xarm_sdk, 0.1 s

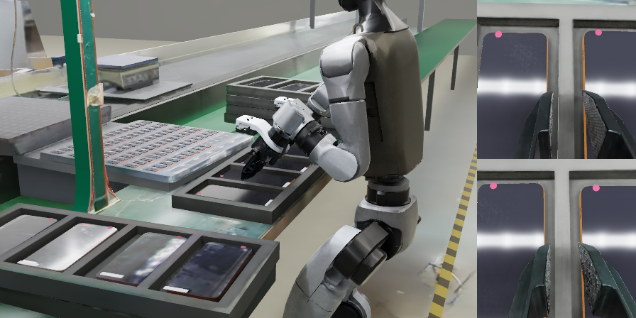R 239 -82 51, 61 9 -79, 15 -99 0, 23. L 207 146 51, 61 8 -79, 14 -99 1, 25. Camera -429 1175 451, 51 -81 -29, -84 -54 0
right.set_servo_cartesian([238.8, -81.8, 50.6, -179.9, -37.8, 8.4])
right.set_gripper_position(241)
left.set_servo_cartesian([206.6, 145.7, 51.3, 179.5, -38.0, 8.3])
left.set_gripper_position(256)

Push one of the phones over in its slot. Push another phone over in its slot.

right.set_servo_cartesian([241.4, -81.7, 34.2, -180.9, -37.6, 8.6])
right.set_gripper_position(246)
left.set_servo_cartesian([208.7, 148.4, 34.9, 179.8, -37.9, 8.2])
left.set_gripper_position(243)
